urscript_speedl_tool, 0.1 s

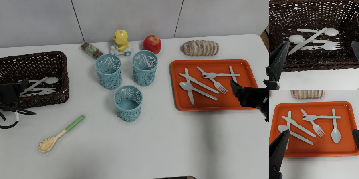R 328 478 294, 0 48 88, 100 1 0, 92. L -365 488 302, -6 59 81, 100 -2 9, 92. Camera 661, 0 87 49, 100 0 0

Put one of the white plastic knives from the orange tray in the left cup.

speedl(in_tool([0.082, 0.003, 0.070, 0.00, -0.45, 0.00]), a=5) # right
rq_move(0) # right
speedl(in_tool([0.103, 0.000, 0.083, 0.02, -0.43, 0.03]), a=5) # left
rq_move(0) # left
